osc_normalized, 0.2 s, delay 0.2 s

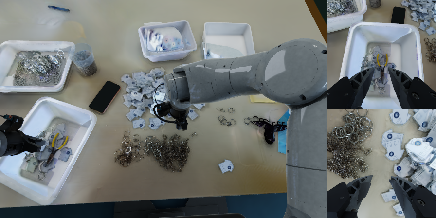R 406 -57 34, -3 1 -100, 98 19 -3, 47. L 320 425 124, 35 -13 -93, -33 -94 0, 33. Camera 95 17 799, 43 -2 -90, -5 -100 0

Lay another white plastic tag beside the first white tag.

[0.015, 0.142, 0.007, 0.049, 0.000, -0.005, -0.22, 0.000, 0.000, 0.000, 0.000, 0.000, 0.000, 0.13]
